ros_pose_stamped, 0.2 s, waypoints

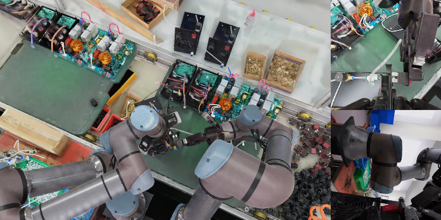R 279 91 319, -63 77 -1, -10 -7 99, 31. L 282 147 342, 21 -15 -97, -70 -72 -4, 9. Camera -61 -2 1487, 36 16 -92, 41 -91 0
right_pose: {position: {x: 0.2792, y: 0.0909, z: 0.3192}, orientation: {x: 0.278, y: -0.652, z: -0.677, w: 0.196}}
right_gripper: {position: 0.0313}
left_pose: {position: {x: 0.2818, y: 0.1472, z: 0.3420}, orientation: {x: 0.918, y: -0.375, z: 0.126, w: 0.032}}
left_gripper: {position: 0.0095}

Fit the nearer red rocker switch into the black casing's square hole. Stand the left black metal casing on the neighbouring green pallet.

right_pose: {position: {x: 0.2826, y: 0.0947, z: 0.3189}, orientation: {x: 0.278, y: -0.652, z: -0.677, w: 0.196}}
right_gripper: {position: 0.0003}
left_pose: {position: {x: 0.2820, y: 0.1475, z: 0.3419}, orientation: {x: 0.918, y: -0.375, z: 0.125, w: 0.031}}
left_gripper: {position: 0.0003}
